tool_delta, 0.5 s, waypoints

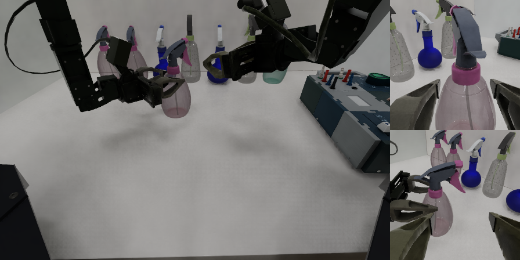R 53 134 429, -60 26 76, 77 -5 63, 67. L -57 198 482, 79 6 61, 62 -1 -79, 60. Camera 310, -1 60 80, 100 1 0

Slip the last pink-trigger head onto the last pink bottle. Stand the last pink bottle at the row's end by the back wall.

R527541466461500504501 L504387442521500500461
